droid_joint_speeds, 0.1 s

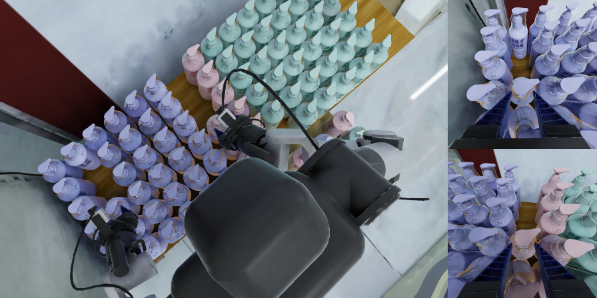R joints 10 -41 34 -137 11 61 -42, 315 -191 200, 73 8 -67, 11 -99 0, 49. L joints 18 25 -6 -133 12 60 79, 338 251 199, 69 -7 -72, -11 -99 -1, 49. Camera 119 -17 1230, 12 -12 -99, -69 -72 0

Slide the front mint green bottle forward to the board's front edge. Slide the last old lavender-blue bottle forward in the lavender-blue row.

[0.96, -0.29, -0.17, -0.30, 0.96, -1.19, 0.37, 0.52, 0.30, -0.09, -0.20, -0.66, -0.65, 0.27, 0.06, 0.51]
